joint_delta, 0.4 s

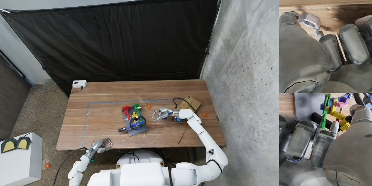R joints -42 -63 -20 -106 34 -15 46, 460 -121 205, -48 77 -43, -82 -23 52, 31, tips -43 -144 232, -40 -184 233, -13 -144 130, 6 -146 130, 25 -150 123. L joints 97 32 -17 -98 21 -37 -15, 324 263 16, 11 -69 -71, 99 16 0, 43, tips -39 138 237, -40 191 237, -12 143 138, 9 144 134, 28 149 125. Camera -86 2 1391, 56 -1 -83, -4 -100 -2

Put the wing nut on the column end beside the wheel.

R500500500500500500500503t500500500i500500500 L560508438336453592442457t500500500i500500500r500500500l500500500
